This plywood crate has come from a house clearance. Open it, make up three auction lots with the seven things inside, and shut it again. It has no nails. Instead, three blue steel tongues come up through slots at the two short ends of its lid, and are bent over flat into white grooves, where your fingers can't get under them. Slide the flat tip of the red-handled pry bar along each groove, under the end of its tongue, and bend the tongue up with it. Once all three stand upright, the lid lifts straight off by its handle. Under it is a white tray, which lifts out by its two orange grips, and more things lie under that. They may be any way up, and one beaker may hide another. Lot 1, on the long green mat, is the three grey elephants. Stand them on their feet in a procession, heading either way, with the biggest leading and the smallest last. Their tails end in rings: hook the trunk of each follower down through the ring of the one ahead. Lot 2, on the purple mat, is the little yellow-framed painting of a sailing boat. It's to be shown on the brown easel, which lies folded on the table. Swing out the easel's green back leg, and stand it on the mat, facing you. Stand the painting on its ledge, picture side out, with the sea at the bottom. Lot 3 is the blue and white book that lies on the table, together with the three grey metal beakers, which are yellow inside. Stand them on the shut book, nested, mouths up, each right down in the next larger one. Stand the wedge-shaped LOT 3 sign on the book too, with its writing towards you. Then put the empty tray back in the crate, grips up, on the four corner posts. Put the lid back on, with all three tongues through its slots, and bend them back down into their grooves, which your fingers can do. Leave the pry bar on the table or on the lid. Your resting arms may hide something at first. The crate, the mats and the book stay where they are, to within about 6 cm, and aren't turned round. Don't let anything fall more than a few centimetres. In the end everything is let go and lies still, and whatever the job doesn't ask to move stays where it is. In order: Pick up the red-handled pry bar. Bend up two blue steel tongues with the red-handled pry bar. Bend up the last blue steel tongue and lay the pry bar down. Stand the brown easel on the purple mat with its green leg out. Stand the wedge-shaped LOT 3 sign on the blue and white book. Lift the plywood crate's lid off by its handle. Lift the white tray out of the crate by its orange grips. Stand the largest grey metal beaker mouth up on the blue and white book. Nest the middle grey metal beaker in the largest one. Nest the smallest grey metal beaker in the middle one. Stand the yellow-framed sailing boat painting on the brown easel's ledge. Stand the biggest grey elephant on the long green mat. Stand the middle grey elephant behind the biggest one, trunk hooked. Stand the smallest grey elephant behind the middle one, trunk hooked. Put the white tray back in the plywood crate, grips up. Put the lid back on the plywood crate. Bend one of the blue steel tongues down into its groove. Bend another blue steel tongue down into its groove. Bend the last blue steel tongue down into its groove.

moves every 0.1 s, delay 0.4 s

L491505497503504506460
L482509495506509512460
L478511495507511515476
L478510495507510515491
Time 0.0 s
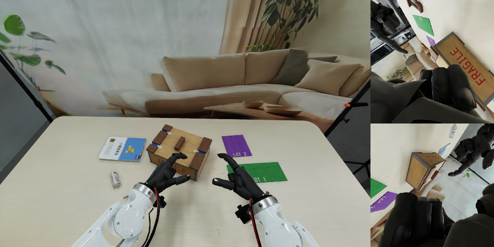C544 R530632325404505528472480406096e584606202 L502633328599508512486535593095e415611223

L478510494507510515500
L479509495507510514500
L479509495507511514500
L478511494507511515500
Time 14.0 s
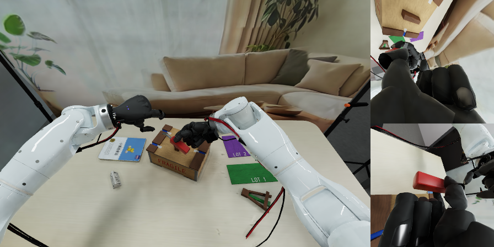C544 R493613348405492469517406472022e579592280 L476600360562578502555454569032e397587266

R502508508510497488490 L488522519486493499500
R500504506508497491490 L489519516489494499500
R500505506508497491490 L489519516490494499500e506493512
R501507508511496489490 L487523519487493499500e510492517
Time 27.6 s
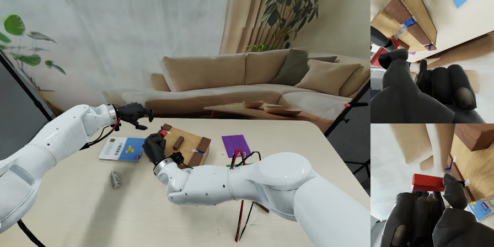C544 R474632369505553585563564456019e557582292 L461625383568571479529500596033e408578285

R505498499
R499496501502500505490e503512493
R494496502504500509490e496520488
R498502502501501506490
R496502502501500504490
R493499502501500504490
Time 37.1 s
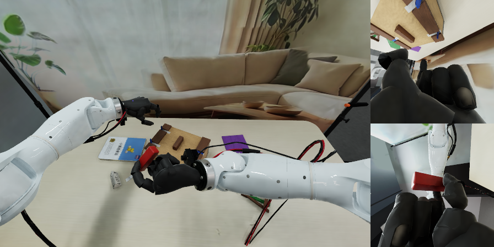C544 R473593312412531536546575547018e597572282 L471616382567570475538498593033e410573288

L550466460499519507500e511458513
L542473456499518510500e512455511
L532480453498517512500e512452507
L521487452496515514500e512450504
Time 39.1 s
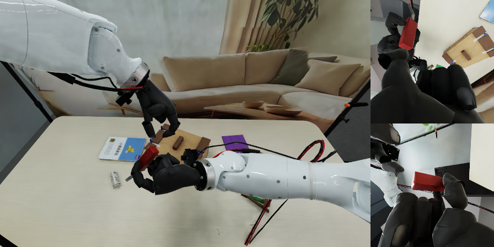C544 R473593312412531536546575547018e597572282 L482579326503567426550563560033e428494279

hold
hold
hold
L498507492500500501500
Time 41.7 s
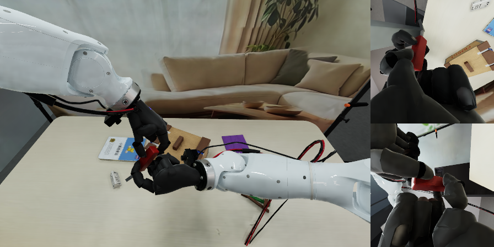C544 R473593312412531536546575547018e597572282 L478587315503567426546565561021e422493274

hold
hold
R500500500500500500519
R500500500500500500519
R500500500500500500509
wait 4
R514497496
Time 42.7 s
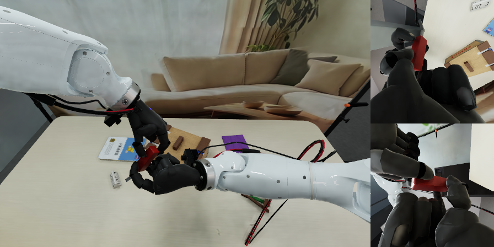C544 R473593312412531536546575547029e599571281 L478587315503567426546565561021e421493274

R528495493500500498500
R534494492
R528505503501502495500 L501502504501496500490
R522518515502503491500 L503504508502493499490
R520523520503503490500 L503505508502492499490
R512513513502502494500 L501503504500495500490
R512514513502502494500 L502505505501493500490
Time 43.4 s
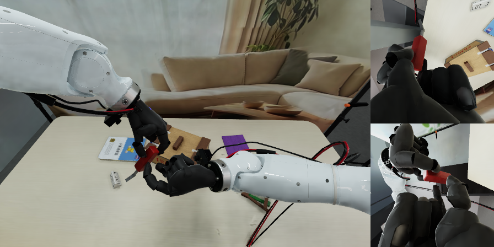C544 R484592310414534537549573547029e605568276 L479587316504568427545564562021e421493274

R515520517502503491500 L504507510502490499490
R520524523503504489500 L504508510502489499490
R512514514502502494500 L502505506501493499490
R512514514501502494500e501503497 L502506505501493499490
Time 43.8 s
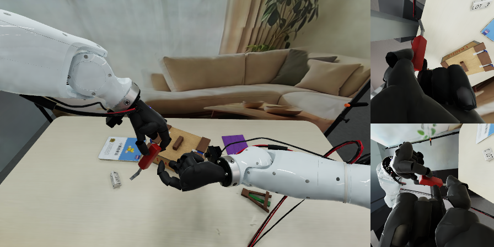C544 R490598316419542541558566548029e607565275 L480589319512570429539562568021e421493274

R515521517502503491500e501502497 L503507510502489499490
R519523522503504490500 L503508511503488499490
R512514514501502494500 L502505505502493500490
R512514514501502494500 L503506504501493500490
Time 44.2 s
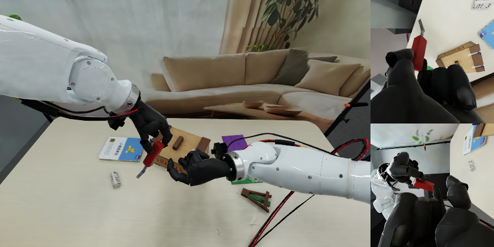C544 R496606323426550545567557547029e608564274 L482591323523571434531559574021e422493275

R515520517502503491500 L504507510502490499490
R518524521503504490500 L504509511502489499490
R510514513502502494500 L502506505501493499490
R510515513501502494500 L502505505501493499490
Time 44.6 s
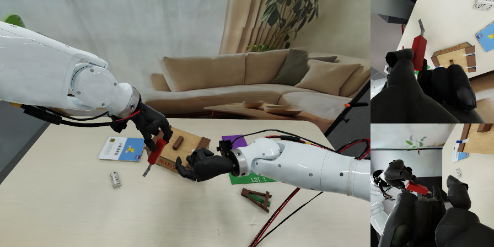C544 R502613330434556550575548545029e608564274 L483593327532573440520556580021e422493275

R514520517502502491500 L503507509502489499490
R518524522503503490500 L504509510502488499490
R510514514502502494500 L503506504501494500490
R510514513501502494500 L504505506501494500490
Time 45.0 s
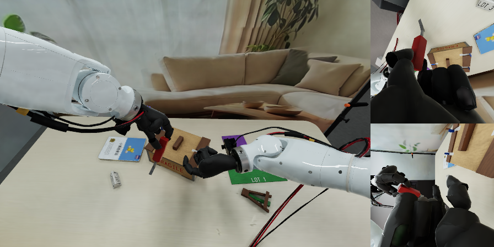C544 R508620337442561554581538544029e608564275 L484596331541574447511554584021e423494276

R514520517502503491500 L505506510503490499490
R518524522503504490500 L505508510503488498490
R510514513501502494500 L504506504501494499490
R503505504 L505507507501491499490
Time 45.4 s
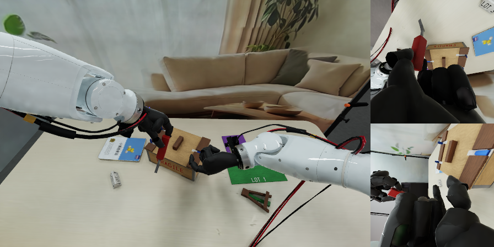C544 R514627343451566557587528542029e606564277 L486598335548575455499551586021e424495277

L507509515503485499490
L508513516504483499490
L509513515504483498490
L508513515504483498490
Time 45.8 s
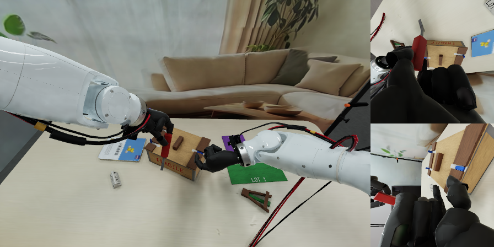C544 R519633349460569561590519539029e605564278 L487601339556576466487548587021e425496280

L509512516504483498490
L509512517504483498490
L509511517504483498490
L509512517504483498490
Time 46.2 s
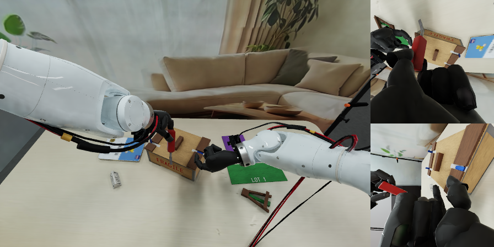C544 R518633349460569560590519539029e604564278 L490605347564576488465543583021e428500284

L510512518504483498490
L510512518504483498490
L510511518504483498490
L509511519504482498490
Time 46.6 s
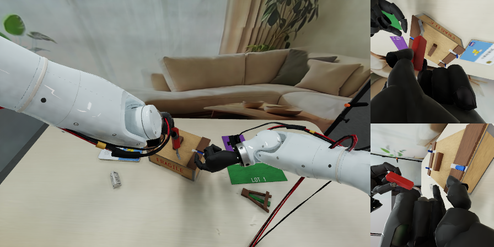C544 R518633349460569560590519539029e604564278 L493610354567574510445539574021e433507291

L509511519505482498490
L509511518505484498490
L508511516504486498490
L506508513503489498490
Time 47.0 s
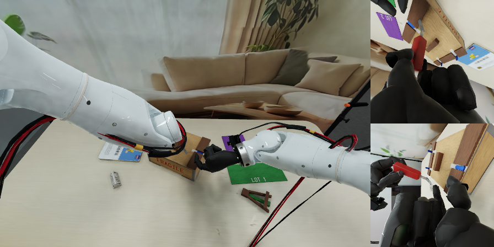C544 R518633349460569560590519539029e604564278 L496615361563571532428537559021e441516296

L504508508501494499490
L502508505501497499490
L501508503
L500508502500498500490
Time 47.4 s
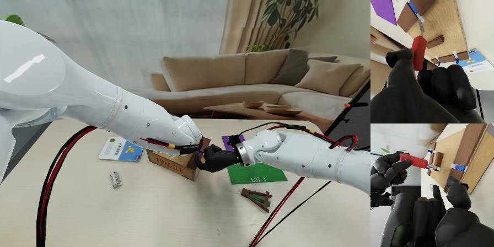C544 R518633349460569560590519539029e604564278 L499619367556567548418536545021e448524300

L500507502
L500507502500498500490
L499508502
L499505502
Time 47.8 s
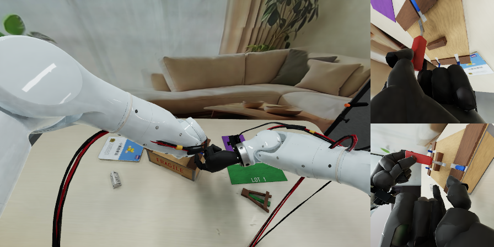C544 R518633349460569560590519539029e604564278 L500623369555567550417536543021e451528301

L499501501
hold
hold
hold
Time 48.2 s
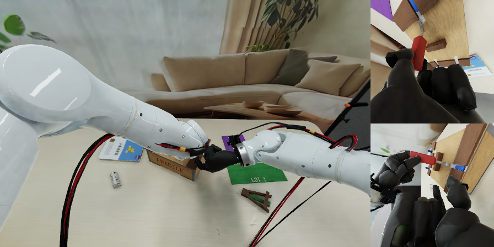C544 R518633349460569560590519539029e604564278 L500625369554567551416536541021e452531301

L501505499500498501490
L503510498500496501490
L506509496
L508504496
L509501496
L510501496
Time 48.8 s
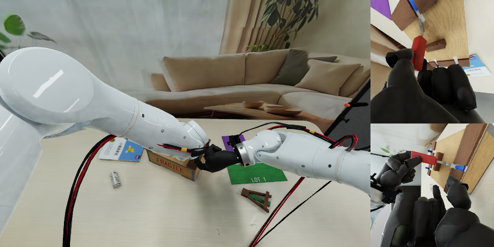C544 R518633349460569560590519539029e604564278 L500627369552567553415535539021e453532301

L507497497499500498490e505494498
L504494498498500495490e499490498
L502492500495500490490
L500493500493500485490
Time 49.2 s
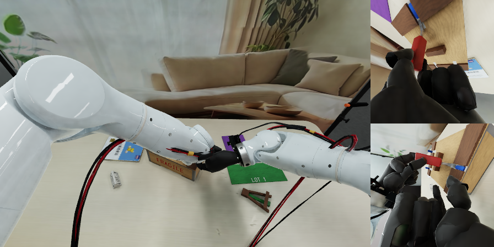C544 R518633349460569560590519539029e604564278 L503628367552567553415535538021e455533301

L503495500495500487490
L507498497496500491490
L508500496497501495490
L504501497
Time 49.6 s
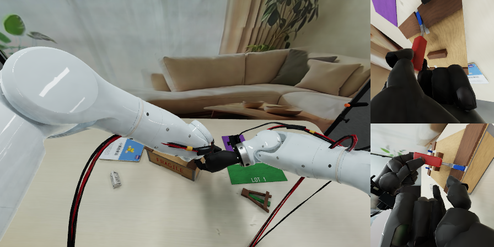C544 R518633349460569560590519539029e604564278 L504626367560563548420549535021e453531301

L503501498
L502501498
L502501498
L502501498
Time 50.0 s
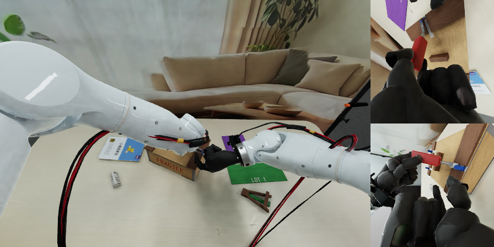C544 R518633349460569560590519539029e604564278 L505626366565560546424556534021e448530301

L502501498
L501501498
L501500499
hold
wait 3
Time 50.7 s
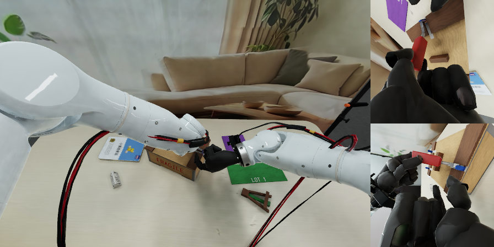C544 R518633349460569560590519539029e604564278 L506626366565560546425557534021e448529301

L485496500499500504490
L471492501498501508490
L472492503499501508490
L472496498497502507490
L468499491493503508490
L461499491492503509490
L475499495496502506490
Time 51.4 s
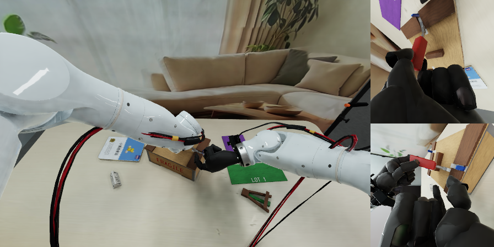C544 R518633349460569560590519539029e604564278 L499624366561566543421552533021e445526300

L474499495495501506490
L469500491493503508490
L461498492492503509490
L475499495495502505490
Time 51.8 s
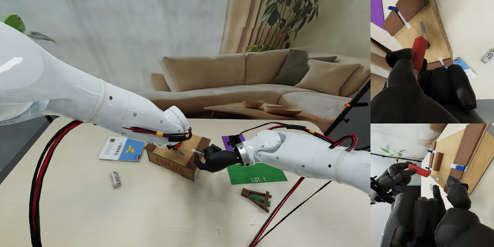C544 R518633349460569560590519539029e604564278 L487624362556575534418547532021e440521298

L475499496496501505490e499488495
L468500491493503508490e501485493
L460498491492503510490
L474498495495501506490
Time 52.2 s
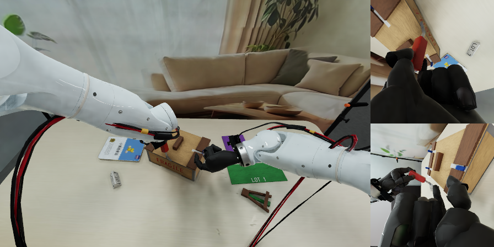C544 R518633349460569560590519539029e604564278 L476624359550583524415542531021e437516296

L475499495495501506490
L468500492493503508490e508488494
L461500491492503509490e511485493
L473498496496502506490
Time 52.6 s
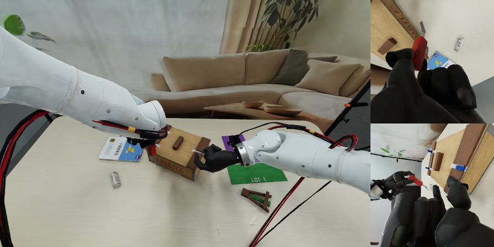C544 R518633349460569560590519539029e604564278 L465624355543589513412537531021e437512294

L473500495496501506490
L468502491493503508490e510494497
L461503490492502509490e514494497
L473500496496501506490
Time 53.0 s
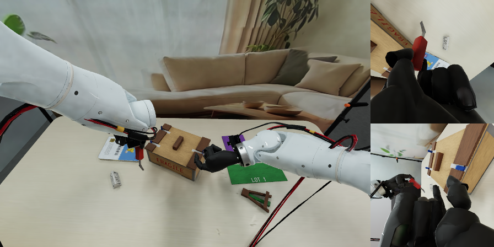C544 R518633349460569560590519539029e604564278 L455624351534594502411532531021e439509293

L474502496495501506490
L470506494493503507490
L463508492493503508490e512505503
L474505495495502506490e514503502
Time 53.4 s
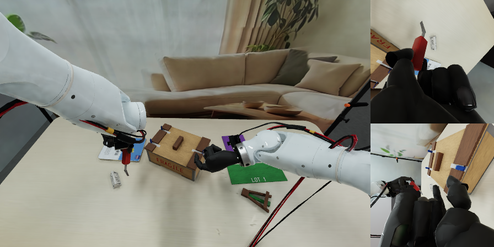C544 R518633349460569560590519539029e604564278 L443625347525596491409527531021e442507292

L473506496495502507490
L469511494494503507490
L465514491493502508490
L476509495495501506490
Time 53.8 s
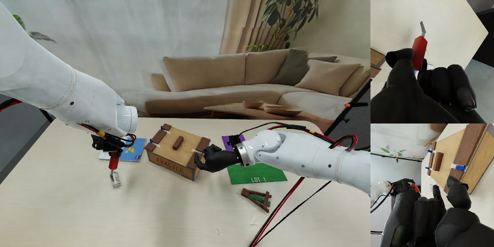C544 R518633349460569560590519539029e604564278 L433628343516597480408522533021e444509293

L476510496495502506490
L471513495494503507490
L466515491493503508490
L476510495496502505490
